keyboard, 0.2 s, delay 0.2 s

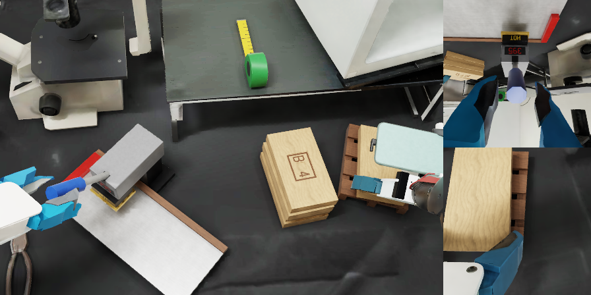R 371 855 429, 9 84 53, 98 1 -18, 97. L -214 712 345, 43 66 61, -81 -1 58, 40. Camera 918, 5 85 52, 100 -6 0

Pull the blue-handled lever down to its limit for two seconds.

R> a25 r25 s19 q3 x22 L> z2
